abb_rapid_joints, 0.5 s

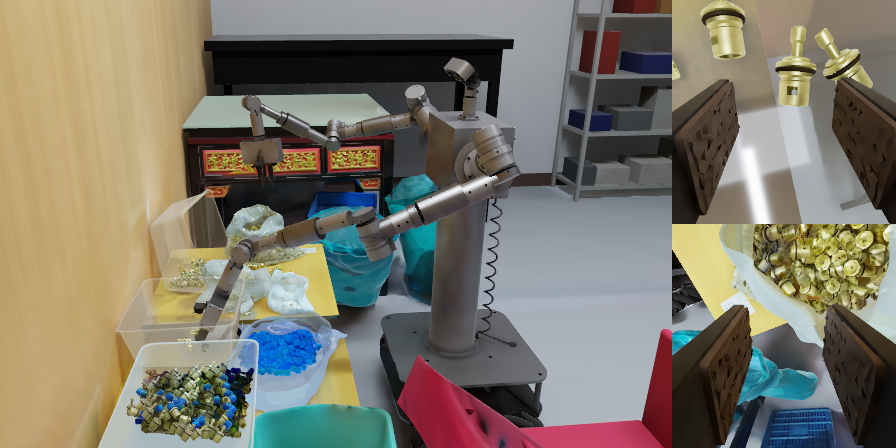R joints 157 -67 -92 -53 46 125 -50, 587 -381 285, -12 6 -99, 90 -41 -13, 32. L joints 21 85 -20 -28 -85 39 -19, 776 256 26, 42 -20 -89, -19 -97 13, 43. Camera 552 1775 902, -10 -93 -34, -99 10 0
T_ROB_R: MoveAbsJ [157.4,-66.9,-91.6,-53.2,45.7,125.3,-50.0], vmax, fine, tool0;
T_ROB_R: g_MoveTo 31.6;
T_ROB_L: MoveAbsJ [21.2,84.8,-19.6,-27.8,-85.5,39.3,-18.9], vmax, fine, tool0;
T_ROB_L: g_MoveTo 43.1;

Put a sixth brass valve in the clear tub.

T_ROB_R: MoveAbsJ [158.5,-67.0,-92.2,-51.7,45.2,125.3,-50.2], vmax, fine, tool0;
T_ROB_R: g_MoveTo 30.2;
T_ROB_L: MoveAbsJ [6.4,78.4,-19.7,-40.9,-83.9,54.6,-24.0], vmax, fine, tool0;
T_ROB_L: g_MoveTo 42.6;
